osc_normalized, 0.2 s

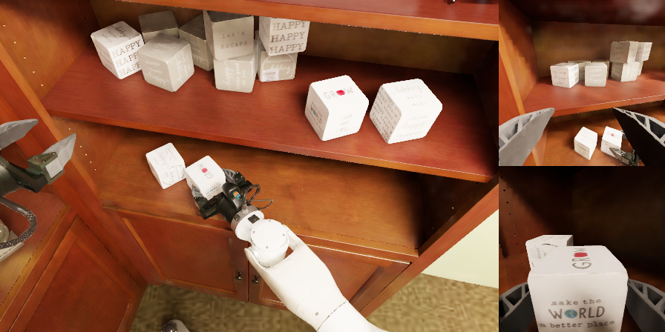R 563 137 36, 77 62 -10, 63 -78 -1, 83. L 426 340 361, 90 -40 -17, -40 -92 0, 83. Camera 69 20 752, 60 1 -80, 1 -100 0

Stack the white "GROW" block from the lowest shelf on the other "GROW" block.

[-0.001, 0.001, -0.001, 0.001, 0.002, -0.006, -0.44, 0.000, 0.000, 0.000, 0.000, 0.000, 0.000, -1.00]
